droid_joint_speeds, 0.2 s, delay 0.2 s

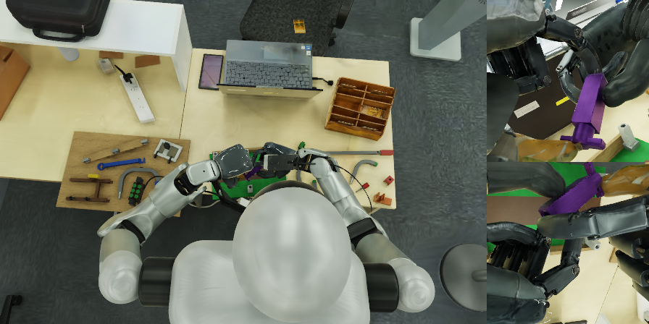R joints -37 -2 29 -73 25 44 -9, 346 19 195, -48 71 -51, 78 61 13, 15, tips 29 113 123, 18 135 132, 2 107 74, -19 110 78, -39 109 74. L joints -35 21 -49 -102 -69 -19 -16, 344 36 193, 29 -27 -92, -54 74 -39, 61, tips 55 -99 122, 64 -168 128, 28 -105 67, 7 -114 72, -12 -119 68. Camera -21 46 1323, 33 1 -94, 3 -100 0

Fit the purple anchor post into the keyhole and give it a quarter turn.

[0.00, 0.00, 0.00, 0.00, 0.00, 0.00, 0.00, 1.00, 0.000, 0.000, 0.000, 0.000, 0.000, 0.000, 0.000, 0.000, 0.000, 0.000, 0.000, 0.000, 0.000, 0.000, 0.000, 0.00, 0.00, 0.00, 0.00, 0.01, -0.01, 0.02, 0.20, 0.000, 0.000, 0.000, 0.002, -0.005, -0.002, 0.000, 0.000, 0.000, 0.000, 0.000, 0.000, 0.000, 0.000, 0.000]
